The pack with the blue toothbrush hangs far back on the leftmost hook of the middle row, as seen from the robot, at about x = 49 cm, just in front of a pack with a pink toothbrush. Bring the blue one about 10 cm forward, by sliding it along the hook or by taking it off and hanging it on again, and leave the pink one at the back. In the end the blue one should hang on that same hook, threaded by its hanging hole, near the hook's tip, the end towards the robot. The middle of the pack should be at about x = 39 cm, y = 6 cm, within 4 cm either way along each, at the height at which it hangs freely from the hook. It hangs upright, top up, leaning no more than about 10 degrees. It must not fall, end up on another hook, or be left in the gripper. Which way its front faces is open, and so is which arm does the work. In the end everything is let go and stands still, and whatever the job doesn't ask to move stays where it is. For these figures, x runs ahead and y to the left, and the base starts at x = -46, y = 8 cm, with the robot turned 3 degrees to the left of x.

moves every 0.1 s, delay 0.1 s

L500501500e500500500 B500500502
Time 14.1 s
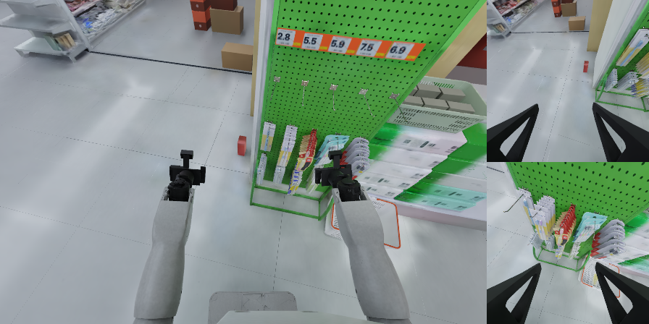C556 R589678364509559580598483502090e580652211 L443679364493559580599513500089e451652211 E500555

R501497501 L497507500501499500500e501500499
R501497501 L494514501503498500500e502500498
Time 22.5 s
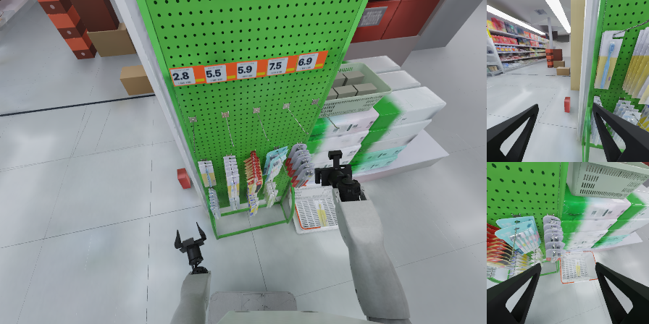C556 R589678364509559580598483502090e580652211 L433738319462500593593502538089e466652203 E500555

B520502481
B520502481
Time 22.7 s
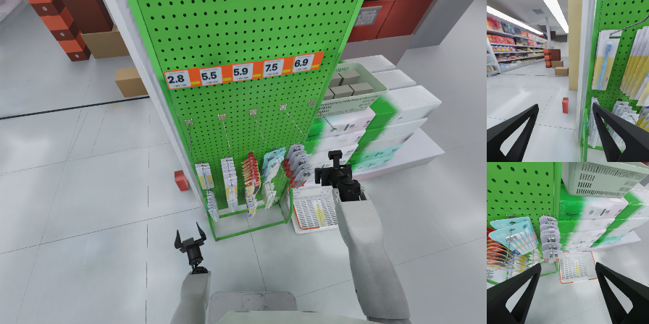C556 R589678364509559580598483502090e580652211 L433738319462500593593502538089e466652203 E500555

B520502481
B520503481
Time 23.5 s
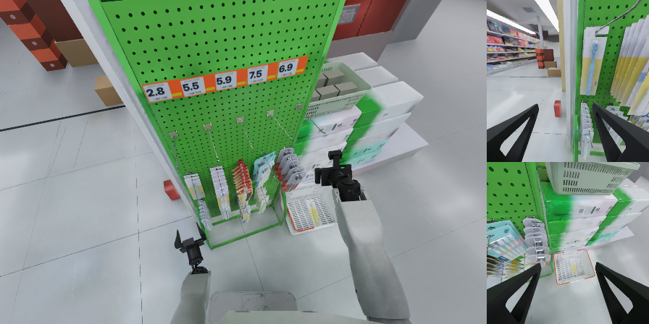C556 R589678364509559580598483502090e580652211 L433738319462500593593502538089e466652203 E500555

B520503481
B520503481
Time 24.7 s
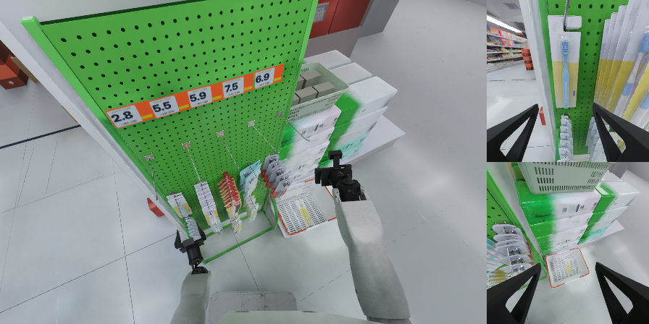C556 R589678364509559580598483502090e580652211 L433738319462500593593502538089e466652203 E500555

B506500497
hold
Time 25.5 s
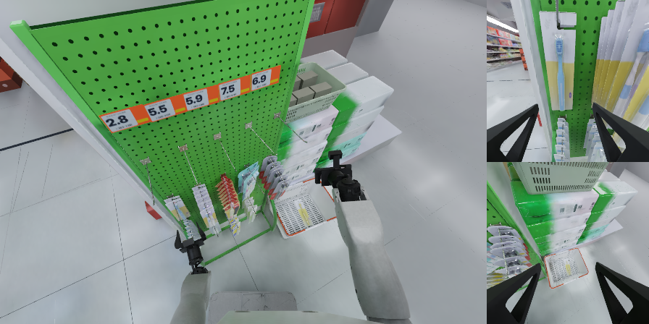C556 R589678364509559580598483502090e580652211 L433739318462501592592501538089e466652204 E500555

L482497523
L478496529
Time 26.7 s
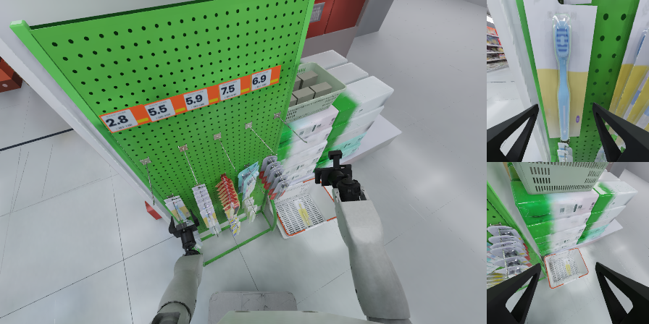C556 R589678364509559580598483502090e580652211 L423738336462500592592502538089e459652222 E500555

L497498508
L497498506501500500471
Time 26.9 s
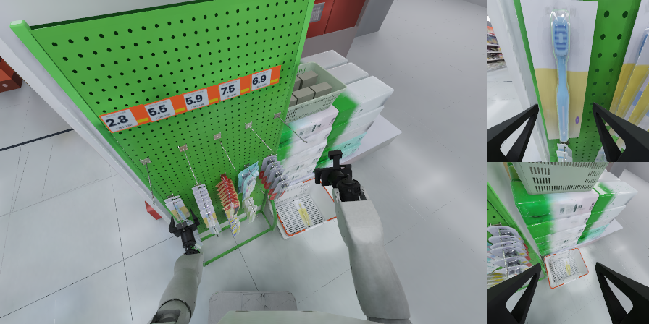C556 R589678364509559580598483502090e580652211 L423738337462500592592502538089e458652223 E500555

L497498504501500500471
L498499501500500501483
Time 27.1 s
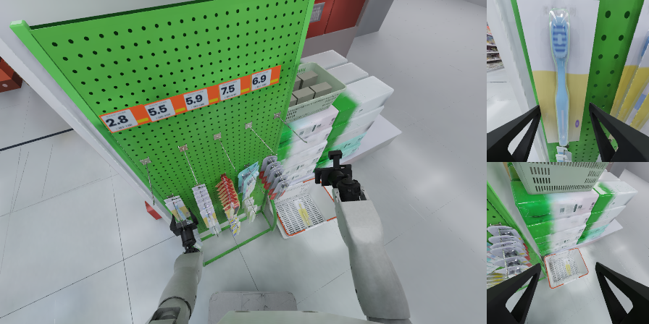C556 R589678364509559580598483502090e580652211 L422738338462499592592501538064e458652224 E500555

hold
hold
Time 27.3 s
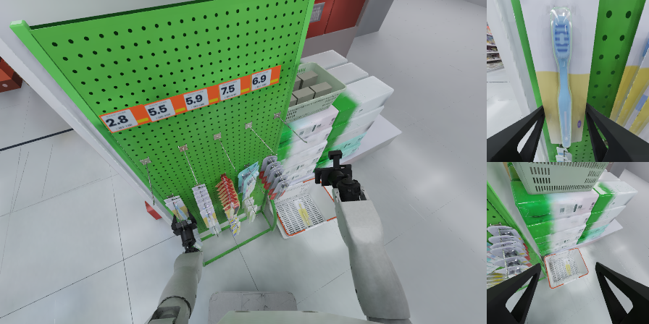C556 R589678364509559580598483502090e580652211 L422738338462499592592501538063e458652225 E500555

hold
hold
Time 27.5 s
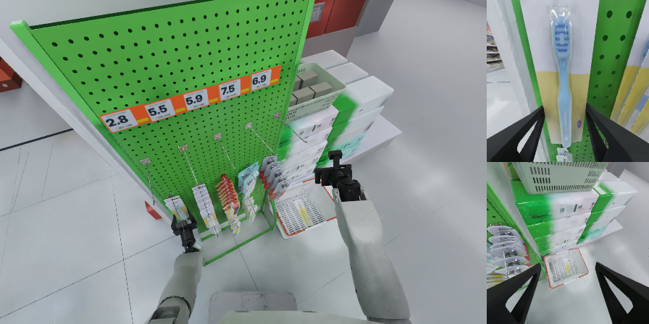C556 R589678364509559580598483502090e580652211 L422738338462499592592502538063e458652224 E500555

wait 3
L502499497
L505499494
L510500486
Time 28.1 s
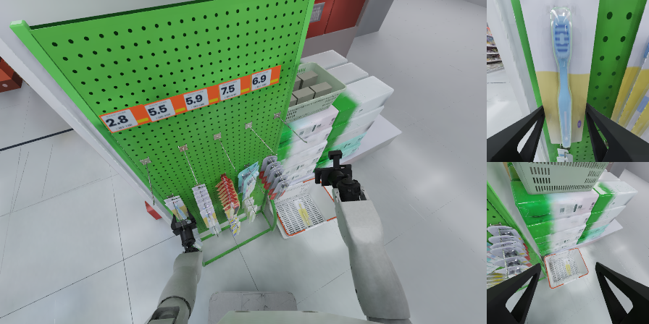C556 R589678364509559580598483502090e580652211 L422737338462498592592502538063e458652223 E500555

L513504478
L517505470
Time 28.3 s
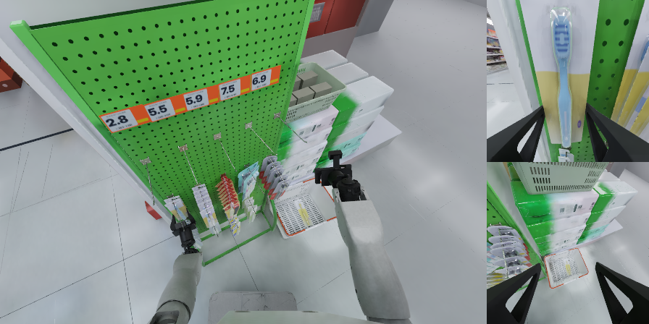C556 R589678364509559580598483502090e580652211 L422736335461498592592503539063e458652221 E500555

L522506467
L524505465
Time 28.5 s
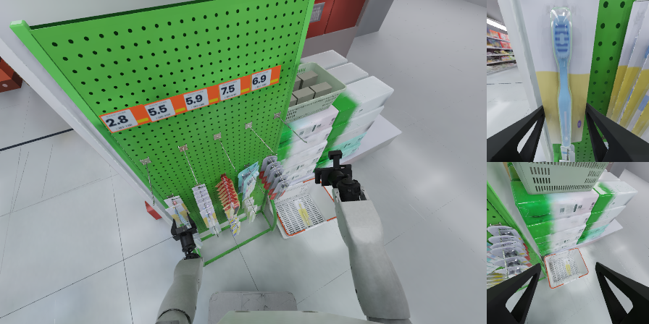C556 R589678364509559580598483502090e580652211 L424737330461498592592503539063e459653215 E500555

L522505465
L518503468
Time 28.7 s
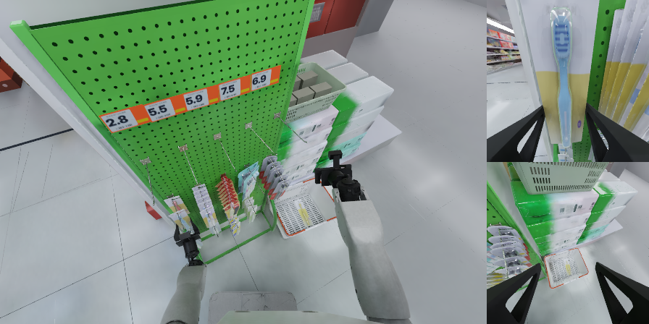C556 R589678364509559580598483502090e580652211 L429738322461499592592503539063e462653208 E500555

L516502472
L512501481e498499482
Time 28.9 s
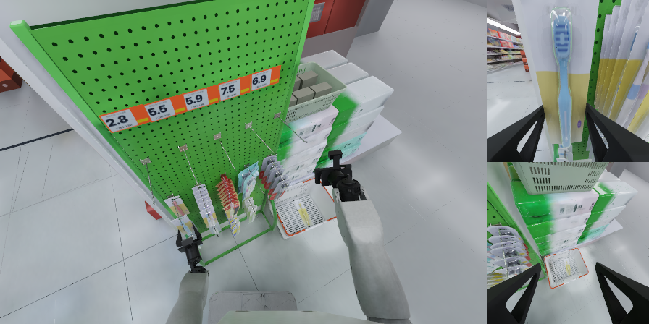C556 R589678364509559580598483502090e580652211 L432739317462499592592503538063e463652203 E500555

L508501487501500499507e495499489
L504501494500501499527
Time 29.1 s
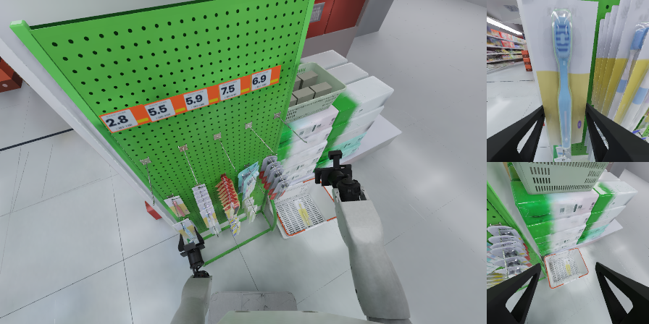C556 R589678364509559580598483502090e580652211 L436739314461498592592501540064e463652201 E500555

L500502498499501500527
L500500500500500500516
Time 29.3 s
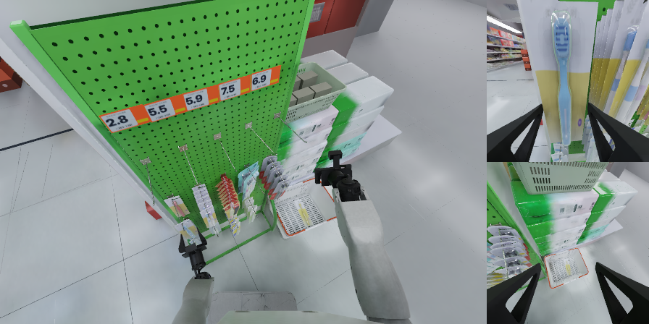C556 R589678364509559580598483502090e580652211 L436739314461499592592501539080e463652200 E500555

hold
hold
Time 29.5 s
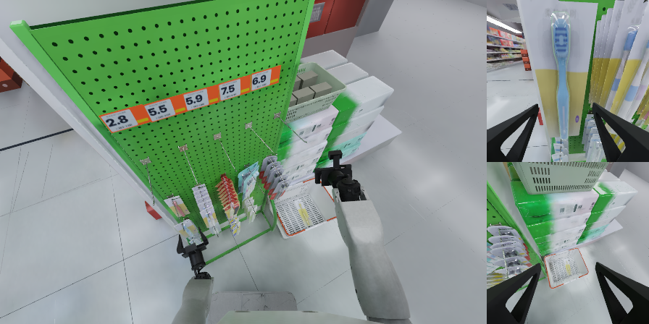C556 R589678364509559580598483502090e580652211 L436739314461499592592501539089e463652200 E500555

hold
hold
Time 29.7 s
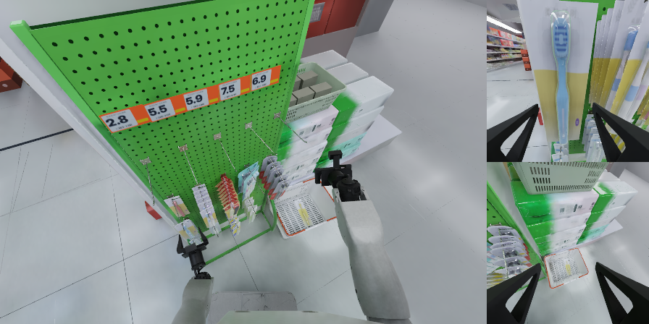C556 R589678364509559580598483502090e580652211 L436739314461499592592501539089e463652200 E500555

L502500495
L504500490
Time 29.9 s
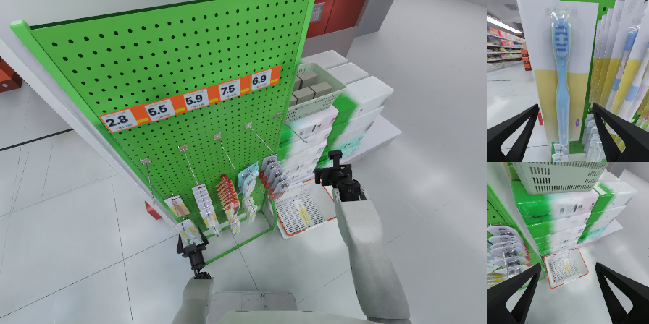C556 R589678364509559580598483502090e580652211 L436739314461498592592501539089e463652199 E500555

L508501480
L510503474
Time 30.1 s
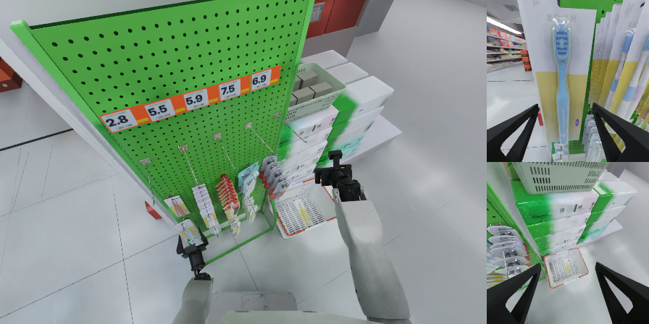C556 R589678364509559580598483502090e580652211 L436738311461498592592501539089e463652197 E500555

L508503477
L509503482e493498485
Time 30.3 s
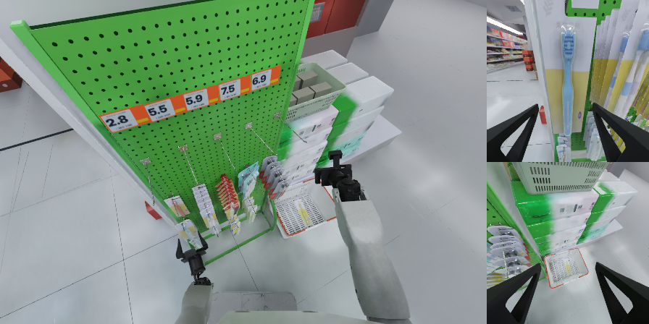C556 R589678364509559580598483502090e580652211 L437739306461499592592502539089e463651193 E500555

L507501486e492503483
Re500505500 L508502488e495503487
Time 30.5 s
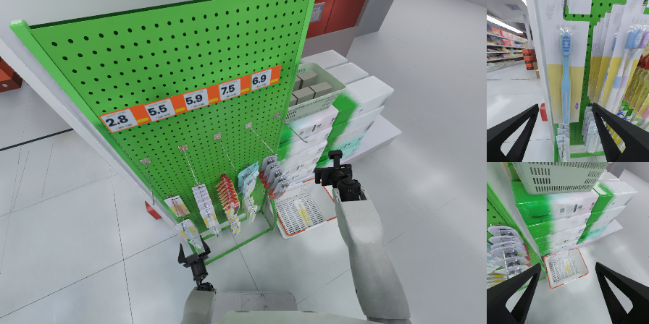C556 R589677364509559580598483502090e580652211 L442738303462499593593501538089e463651190 E500555

R500502500 L499503488
L500502490
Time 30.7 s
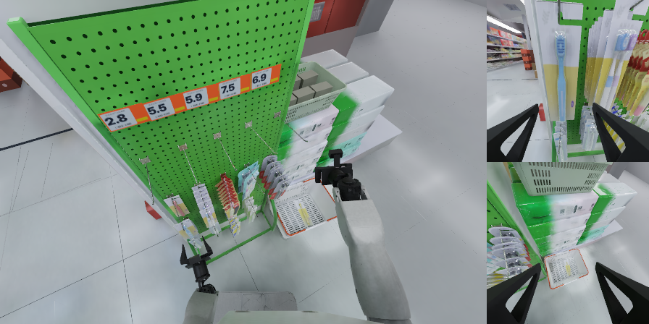C556 R588676364509559580598483502090e580652211 L441737302461499592592501539089e462650188 E500555

L502503492
L503503493
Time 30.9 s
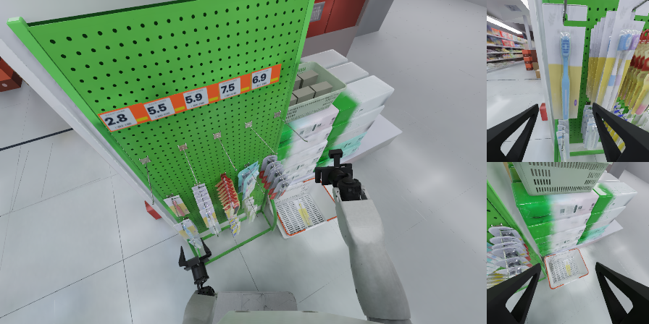C556 R588677364509559580598483502090e580652211 L441738300461499592592501539089e462650187 E500555

L503502494
L503502493
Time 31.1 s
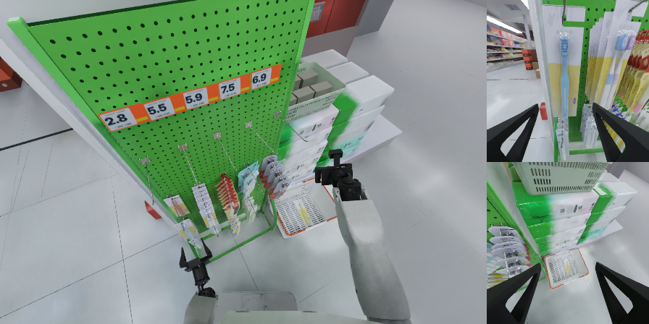C556 R588677364509559580599483502090e580652211 L442737299461499592592501539089e461650186 E500555

L502503493
L501503495
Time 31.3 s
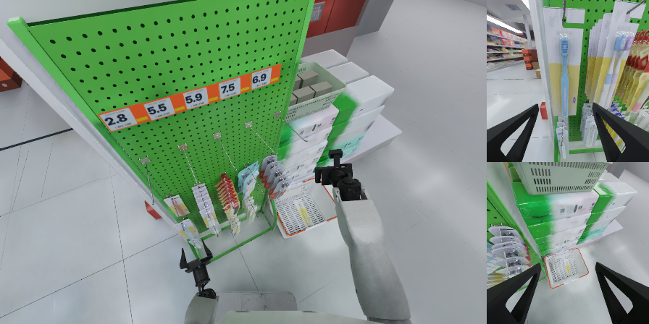C556 R588677364509559580599483502090e580652211 L442737298461499592592501539089e461650185 E500555

L500502498
hold
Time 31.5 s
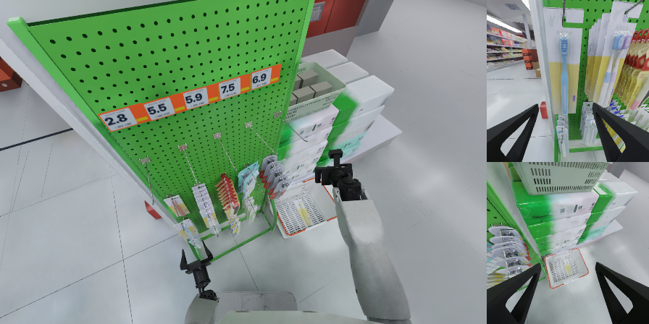C556 R588677364509559580599483502090e580652211 L443738298461499592592501539089e461650185 E500555

hold
R500502500 L500502499
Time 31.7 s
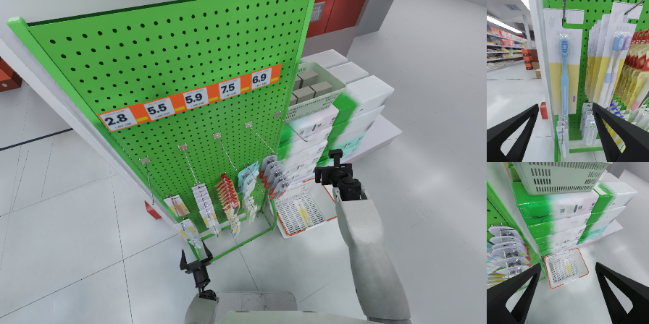C556 R588677364509559580599483502090e580652211 L443737298461499592592501539089e460650185 E500555

R500502499 L500503499
R500502499 L500503499
R500503500 L499502500
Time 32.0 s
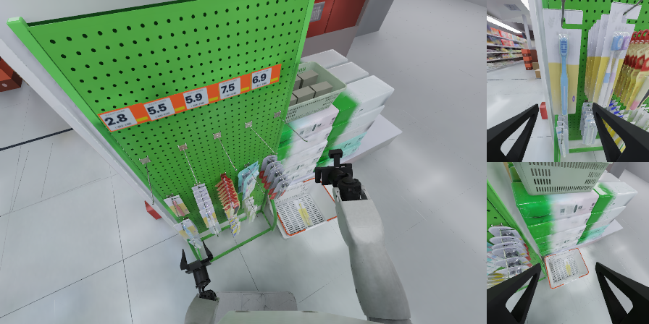C556 R588677364509559580599483502090e580652212 L443737298462499592592501538089e460650185 E500555

R500502500 L499502500
R500502499 L500502500
L500502500
R500502500 L500502500
L500502500
R500502500 L500502500
R500502500 L500502500
R500502500 L500502500
L500502499
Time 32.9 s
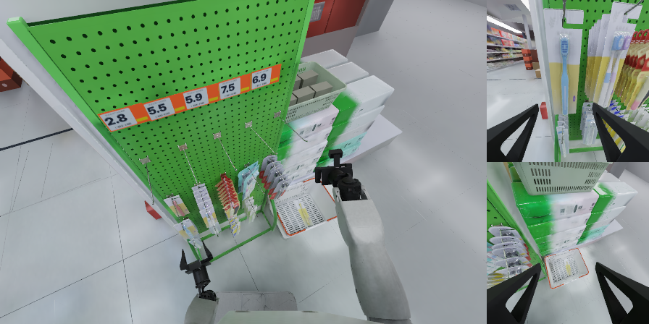C556 R588677364509559580599483502090e580652212 L443737298461499592592501539089e460650185 E500555

L500502500
R500502500 L500502500
L500502500
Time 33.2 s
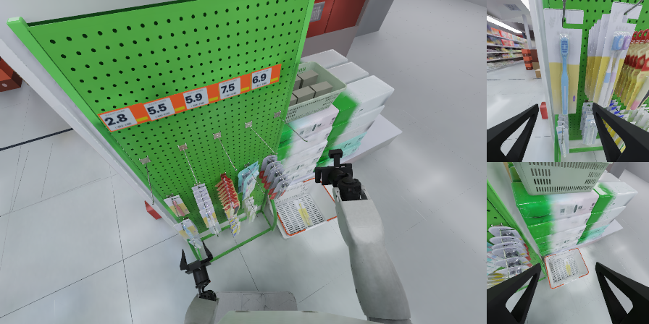C556 R588677364509559580599483502090e580652212 L443737297461499592592501539089e460650185 E500555

L500502499
L500502500
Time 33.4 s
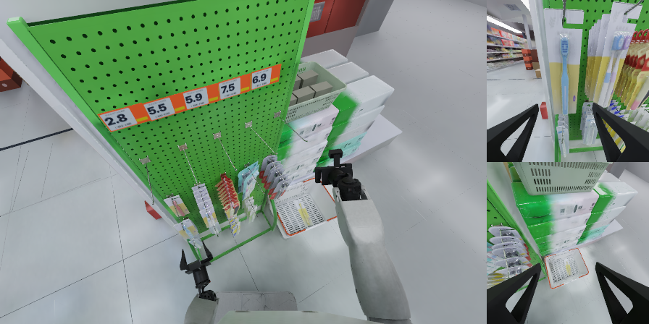C556 R588677364509559580599483502090e580652212 L443737297461499592592501539089e459650185 E500555

L500502501
L500502500
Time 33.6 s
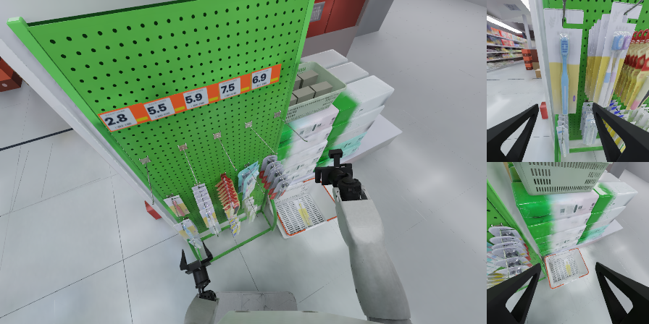C556 R588677364509559580599483502090e580652212 L443738297461499592592501539089e459650185 E500555

L500502500
L500503499
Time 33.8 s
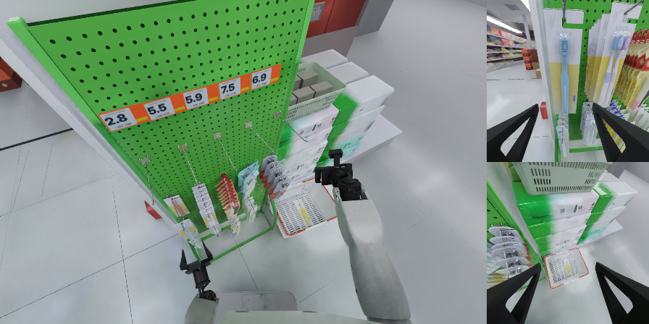C556 R588677364509559580599483502090e580652212 L443738297461499592592501539089e459650185 E500555

L500502500
R500502500 L500502500
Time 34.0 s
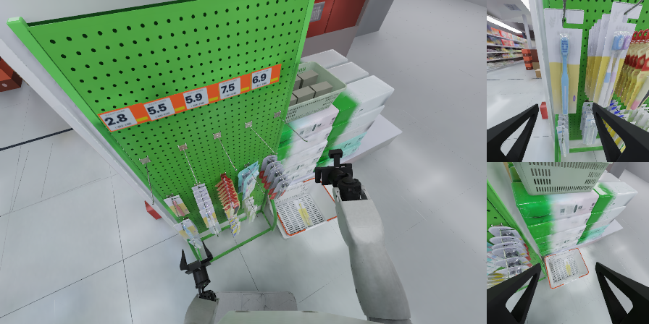C556 R588677364509559580599483502090e580652212 L443738297461499592592501539089e459650185 E500555

hold
L500502500
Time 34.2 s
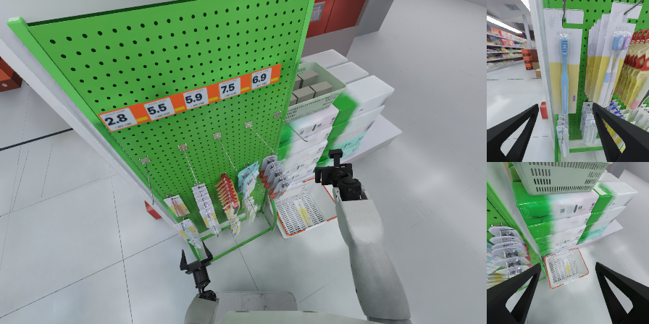C556 R588677364509559580599483502090e580652212 L443738297461499592592501539089e459650185 E500555

L500502500
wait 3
L500502500
done
